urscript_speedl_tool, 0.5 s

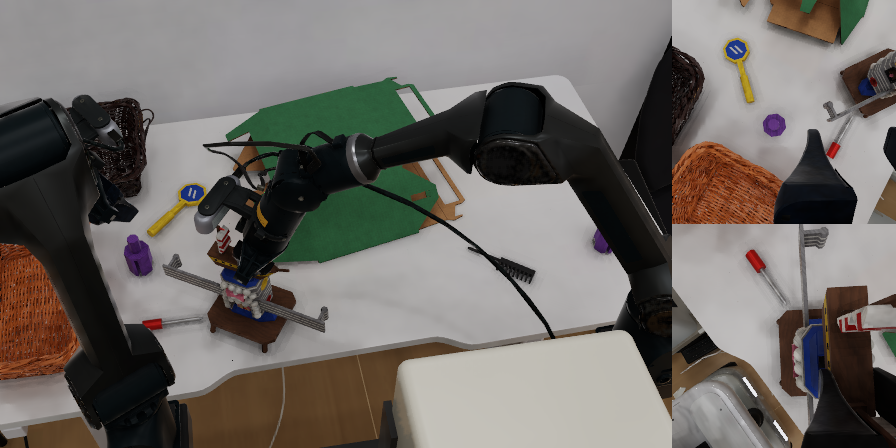R -116 830 620, -33 93 14, 38 -1 92, 26. L -297 749 663, 39 86 34, 66 0 -75, 50. Camera 989, 0 77 64, 100 0 0

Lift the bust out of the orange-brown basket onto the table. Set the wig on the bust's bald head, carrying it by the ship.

speedl(in_tool([0.000, -0.002, -0.001, 0.00, 0.00, 0.00]), a=5) # right
rq_move(255) # right
speedl(in_tool([0.000, 0.000, 0.000, 0.00, 0.00, 0.00]), a=5) # left
rq_move(129) # left
